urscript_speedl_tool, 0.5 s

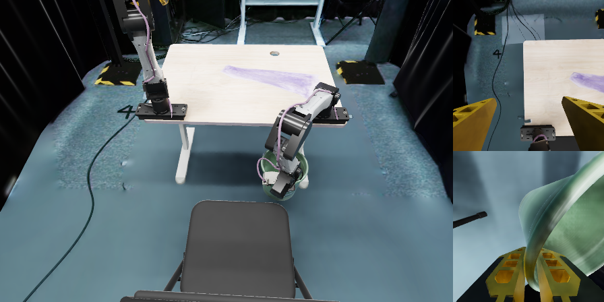R 238 1040 707, 7 94 35, 9 -35 93, 13. L -301 429 1137, 4 88 47, 100 -1 -5, 94. Camera 1383, -2 75 66, 100 2 0

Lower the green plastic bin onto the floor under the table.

speedl(in_tool([0.043, 0.017, 0.119, 0.02, -0.04, 0.11]), a=5) # right
rq_move(255) # right
speedl(in_tool([0.000, 0.000, 0.000, 0.00, 0.00, 0.00]), a=5) # left
rq_move(0) # left
